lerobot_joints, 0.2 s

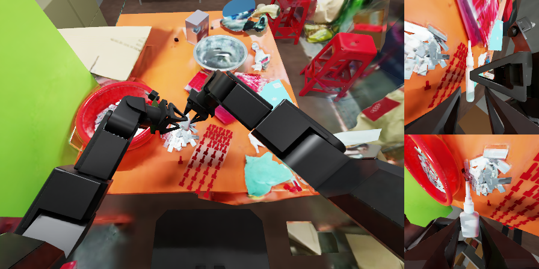R joints -41 1 48 -69 -81 -52 72, 553 82 167, -19 62 -76, -26 -78 -57, 34. L joints 16 -21 -22 98 78 36 -68, 526 103 182, 20 -74 -65, 17 -62 76, 44. Torso joints 62. Base. Camera 217 26 642, 49 1 -87, 0 -100 -1
{"right_j1.pos": -41.1, "right_j2.pos": 1.3, "right_j3.pos": 47.9, "right_j4.pos": -69.1, "right_j5.pos": -80.7, "right_j6.pos": -52.4, "right_j7.pos": 71.8, "right_grip.pos": 34, "left_j1.pos": 16.2, "left_j2.pos": -21.4, "left_j3.pos": -21.8, "left_j4.pos": 97.5, "left_j5.pos": 78.2, "left_j6.pos": 35.6, "left_j7.pos": -68.0, "left_grip.pos": 44, "t1.pos": 62.1, "forward.pos": 0.0, "left.pos": 0.0, "turn_left.pos": 0.0}

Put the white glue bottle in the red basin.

{"right_j1.pos": -42.1, "right_j2.pos": 1.1, "right_j3.pos": 49.4, "right_j4.pos": -69.2, "right_j5.pos": -83.0, "right_j6.pos": -52.9, "right_j7.pos": 70.0, "right_grip.pos": 0, "left_j1.pos": 16.2, "left_j2.pos": -21.3, "left_j3.pos": -21.8, "left_j4.pos": 97.5, "left_j5.pos": 78.1, "left_j6.pos": 35.7, "left_j7.pos": -67.9, "left_grip.pos": 44, "t1.pos": 62.1, "forward.pos": 0.0, "left.pos": 0.0, "turn_left.pos": 0.0}
